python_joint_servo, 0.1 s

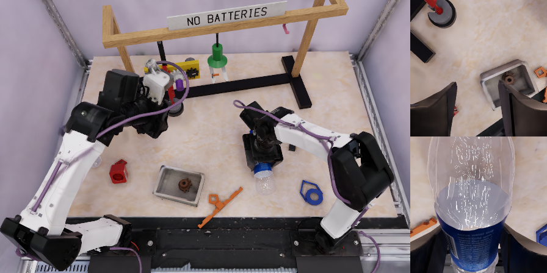R joints 35 98 67 -52 4 28, 235 -130 62, 11 2 -99, 13 -99 0, 56. L joints -23 70 82 -58 9 11, 273 171 283, 57 -41 -71, -60 -80 -2, 49. Camera -157 16 960, 49 4 -87, 1 -100 -4
right.servo_j([0.616, 1.704, 1.162, -0.916, 0.065, 0.494])
right.gripper.move(0.056)
left.servo_j([-0.399, 1.220, 1.437, -1.019, 0.156, 0.191])
left.gripper.move(0.049)

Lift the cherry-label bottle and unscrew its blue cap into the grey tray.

right.servo_j([0.662, 1.600, 1.209, -0.975, 0.102, 0.461])
right.gripper.move(0.015)
left.servo_j([-0.478, 1.250, 1.471, -1.072, 0.110, 0.220])
left.gripper.move(0.061)
